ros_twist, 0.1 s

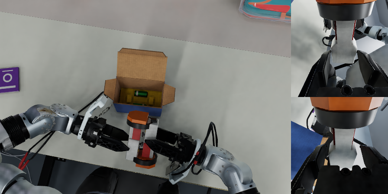R 211 -10 136, 6 99 10, -53 -5 85, 58. L 184 43 119, -5 -99 -12, -55 -8 83, 42. Camera 115 -26 899, 24 7 -97, 28 -96 0

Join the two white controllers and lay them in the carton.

right_twist: {linear: {x: 0.000, y: 0.000, z: 0.000}, angular: {x: 0.00, y: 0.00, z: 0.00}}
right_gripper: {position: 0.058}
left_twist: {linear: {x: 0.000, y: 0.000, z: 0.000}, angular: {x: 0.00, y: 0.00, z: 0.00}}
left_gripper: {position: 0.028}
